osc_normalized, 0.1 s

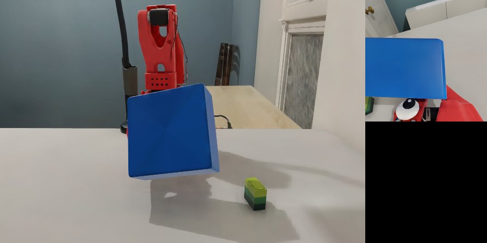R 227 -8 56, 94 -5 -35, -14 -96 -22, 3. Camera 574 54 215, -95 -5 -30, -5 100 -1

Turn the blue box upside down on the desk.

[-0.007, -0.041, -0.025, -0.073, 0.004, -0.019, 1.00]
